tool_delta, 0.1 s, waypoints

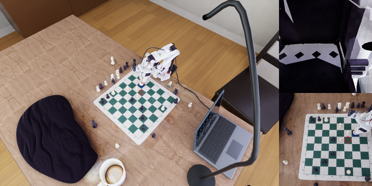R 16 779 594, -28 95 -12, 42 1 -91, 17. Camera 832, 0 84 55, 100 0 0

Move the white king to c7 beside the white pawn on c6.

R502499507500499499494
